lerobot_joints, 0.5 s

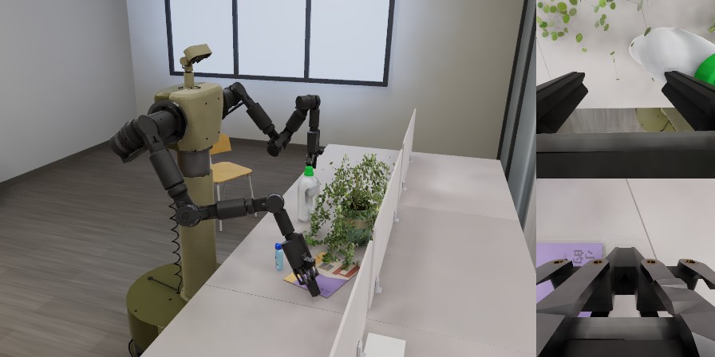R joints -56 80 64 -71 4 74 41, 617 -313 35, 48 -13 -87, -32 -95 -3, 0. L joints -125 -79 111 -112 -35 138 -40, 405 412 210, -1 -3 -100, 2 -100 3, 78. Camera 941 -1679 958, -32 88 -34, 94 34 0
{"right_j1.pos": -56.0, "right_j2.pos": 80.3, "right_j3.pos": 64.1, "right_j4.pos": -70.9, "right_j5.pos": 4.1, "right_j6.pos": 74.2, "right_j7.pos": 40.7, "right_grip.pos": 0, "left_j1.pos": -125.1, "left_j2.pos": -79.0, "left_j3.pos": 110.5, "left_j4.pos": -112.0, "left_j5.pos": -34.5, "left_j6.pos": 138.2, "left_j7.pos": -39.8, "left_grip.pos": 100}

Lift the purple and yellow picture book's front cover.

{"right_j1.pos": -57.1, "right_j2.pos": 80.6, "right_j3.pos": 63.5, "right_j4.pos": -70.8, "right_j5.pos": 3.3, "right_j6.pos": 73.3, "right_j7.pos": 41.6, "right_grip.pos": 0, "left_j1.pos": -125.1, "left_j2.pos": -79.0, "left_j3.pos": 110.5, "left_j4.pos": -112.0, "left_j5.pos": -34.5, "left_j6.pos": 138.2, "left_j7.pos": -39.8, "left_grip.pos": 100}
